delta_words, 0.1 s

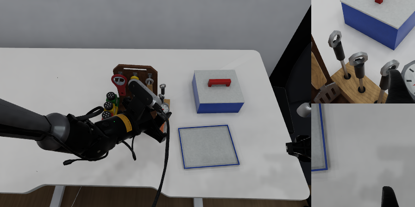R 347 476 190, 1 94 33, 100 0 -3, 36. L 16 474 297, 64 49 60, 67 3 -74, 33. Camera 634, 0 83 56, 100 0 0

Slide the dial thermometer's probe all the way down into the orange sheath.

R right 0 tipaway 0 open 1 L left 1 down 18 away 1 tipright 1 close 33
